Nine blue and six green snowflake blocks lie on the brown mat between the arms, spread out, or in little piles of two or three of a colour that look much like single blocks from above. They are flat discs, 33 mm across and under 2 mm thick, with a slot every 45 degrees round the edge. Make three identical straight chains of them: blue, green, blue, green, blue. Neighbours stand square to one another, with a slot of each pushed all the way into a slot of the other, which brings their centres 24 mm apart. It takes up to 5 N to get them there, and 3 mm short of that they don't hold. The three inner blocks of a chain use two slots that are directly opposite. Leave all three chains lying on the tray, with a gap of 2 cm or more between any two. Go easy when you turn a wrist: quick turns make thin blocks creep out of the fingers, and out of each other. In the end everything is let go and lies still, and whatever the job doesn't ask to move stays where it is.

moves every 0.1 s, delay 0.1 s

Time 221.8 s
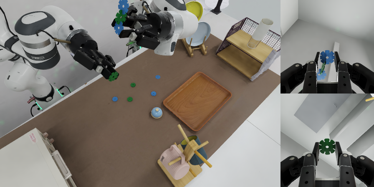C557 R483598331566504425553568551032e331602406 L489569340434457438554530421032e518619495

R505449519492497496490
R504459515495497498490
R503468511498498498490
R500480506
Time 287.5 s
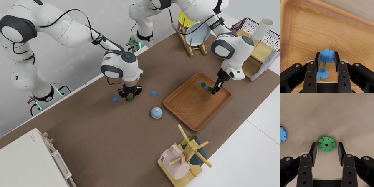C557 R485737397495600500598505520041e388609410 L610730404482597485451478416032e540627493

R498499500 L491512501
R498499501 L491510501
R498499501 L491507500497501501490
R498499501 L491504500497501501490
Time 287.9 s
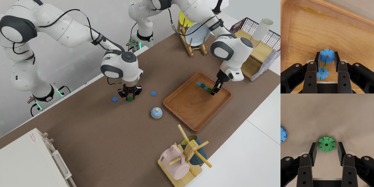C557 R485737397495600500598505520041e388609410 L610732404482597485451478415032e540628492

R498499501 L490503500497501501490
R498499501 L490503501497501502490
R498499501 L490503501497501502490
R498499501 L491502501497501502490
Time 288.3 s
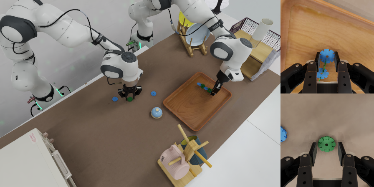C557 R485737397495600500598505520041e388609410 L609733404482597485451478415032e540628492

R498499501 L492499501497501502490
R498499501 L494496501
R499499501 L496494501
R499498501 L498495501
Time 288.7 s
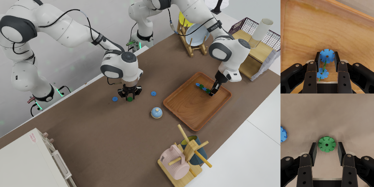C557 R485737397495600500598505520041e388609410 L608734404481597484451476416032e540627493

L499497500
hold
hold
L501502499
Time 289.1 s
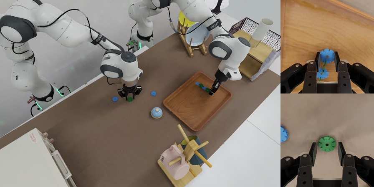C557 R485737398495600500598505520041e387609410 L607733404480597483451475417032e540626494

L501502499
L502501499
L502501499
L502501499
L502501499
L501501499
L501501499
R500501499 L501501499
R500502499 L501501499
R500504499 L501501499
R500505500 L501501499
R501506499 L501501499
R502506499 L501501499
R502507499 L501501499
R503507499
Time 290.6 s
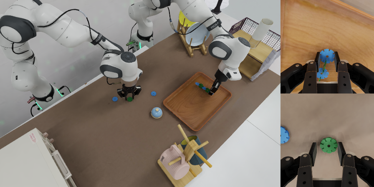C557 R484737398494600500598505520041e387609410 L607733405480596483451475417032e540626494

R503507499
R504507499
R505507499
R505507499
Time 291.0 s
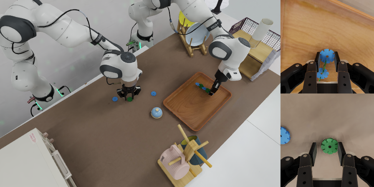C557 R483738398494600500598506520041e387609410 L607733404480597483451475417032e540626493

R505507499
R505507499
R505507499
R505506499
R504504499
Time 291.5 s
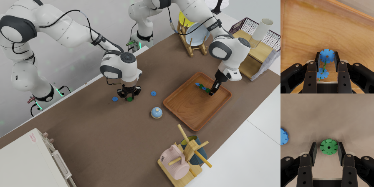C557 R484739398495600500598505520041e388609410 L607733404480597483451475417032e540626493

R503502499
R502501499
R502501499
R502501499
R502501499
R502501499
R502501499
R501501499
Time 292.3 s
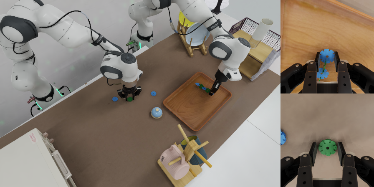C557 R485739398495600500598505520041e388609410 L607733404480597483451475417032e540626493

hold
hold
hold
R500501500500499501496
R501502500500499501495
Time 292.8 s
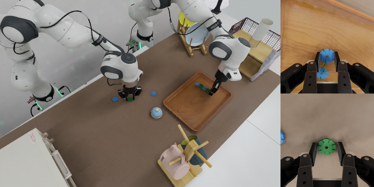C557 R485739398495600500598505520041e389610410 L607733404480597483451475417032e540626493

R501502500500499501491
R500502500500500501495
R499502500
R498502500
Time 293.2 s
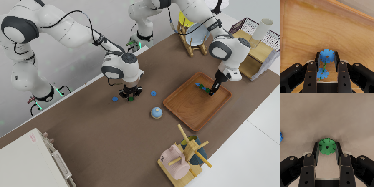C557 R486739398496600500598504520033e389610410 L607733404480597483451475417032e540626493

R497502500
R497502500
R497502500
R497502500
R497502500
R497502500
R497502500
R497502500
R497502500
R497502500
R497502500
R497502500
R497502500
R497495500500500501494
R497488500500500501494
R497485502500500501494
R496483504
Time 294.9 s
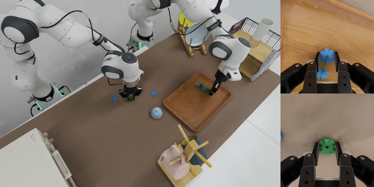C557 R486739398495600500598505520032e389610410 L607733404480597483451475417032e540626493

R495483512500500498490
R493484519500500497490
R490486524500500496490
R489487525500501495490
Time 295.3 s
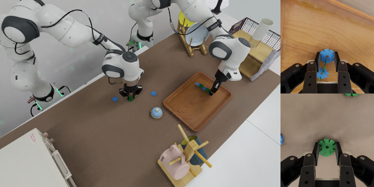C557 R486739400495600501598505521032e389610410 L607733404480597483451475417032e540626493

R487488521500501495490
R485489518500501496490
R483492516500501497490
R483493514
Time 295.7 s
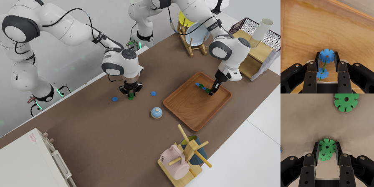C557 R487739405497600501598503521032e389610411 L607733404480597483451475417032e540626493

R484495512
R484497511
R484498510
R484499510
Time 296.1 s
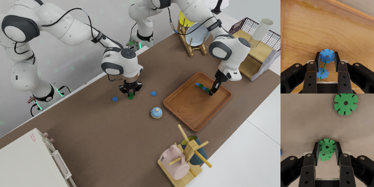C557 R486739406498600501598502521032e388609411 L607733404480597483451475417032e540626493

R484500510
R484501510
R484501510
R484502510
R484503510
R484503510
R484503510499501499514
R484504510499501499510
R484503510499501499510
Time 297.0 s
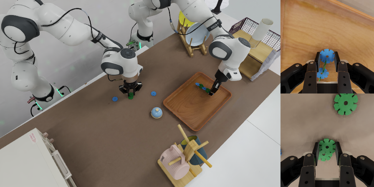C557 R486739406498600501598501521037e388609411 L607733404480597483451475417032e540626493

R484502508
R484502507
R484502507
R484502507
R484502507
R484502507
R484502507
R484502507
R484502507
R484502507
R484502507
R484502507
R484502507
R484502507
R492494504
R500486500
R500485500
R500484500
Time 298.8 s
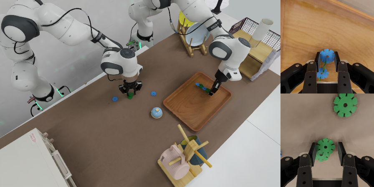C557 R487739407499600501598501521042e388609411 L607733404480597483451475417032e540626493

R499486500
R498488500
R498490500
R498491500
R498491500
R498491500
R498490500
R498490500
R498490500
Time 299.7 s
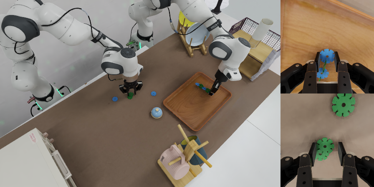C557 R487739407499600501598501521042e388609411 L607733404480597483451475417032e540626493

R497491500
R497491500
R496493500
R496494500
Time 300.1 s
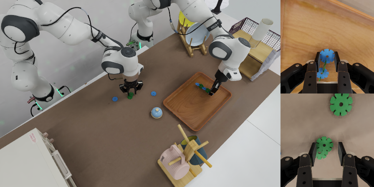C557 R487738407499600501598501520042e388609411 L607733404480597483451475417032e540626493

R496496500
R496499499
R496501499
R496503499
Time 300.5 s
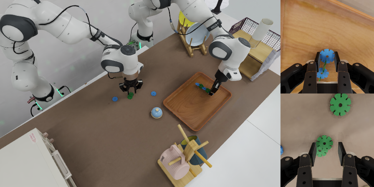C557 R487736407499600500598501520042e386608411 L607733404480597483451475417032e540626493

R497503499
R499502500
hold
hold
